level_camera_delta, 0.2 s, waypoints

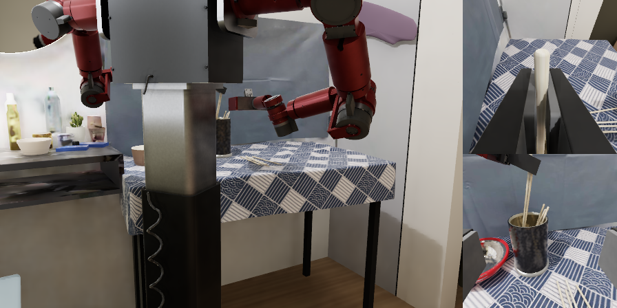R 41 68 1394, -31 9 95, 95 2 31, 78. L -39 13 1597, 84 41 35, 39 0 -92, 4. Camera 295, 0 18 98, 100 0 0

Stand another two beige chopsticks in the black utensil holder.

R500500500500500500499 L499511500500500500496
